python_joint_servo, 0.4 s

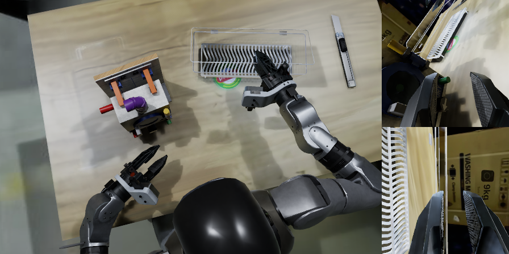R joints 17 -53 -5 -36 -30 22 9, 295 -253 121, 97 2 -24, 24 -14 96, 18. L joints -2 51 -19 -11 0 -39 -33, 202 43 89, 31 -94 -15, -71 -12 -70, 31. Camera 100 19 931, 15 -8 -99, -46 -89 0
right.servo_j([0.301, -0.921, -0.090, -0.626, -0.518, 0.378, 0.159])
right.gripper.move(0.018)
left.servo_j([-0.029, 0.890, -0.323, -0.195, 0.007, -0.689, -0.571])
left.gripper.move(0.031)

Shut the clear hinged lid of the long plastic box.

right.servo_j([0.370, -0.828, 0.058, -0.556, -0.691, 0.313, -0.066])
right.gripper.move(0.021)
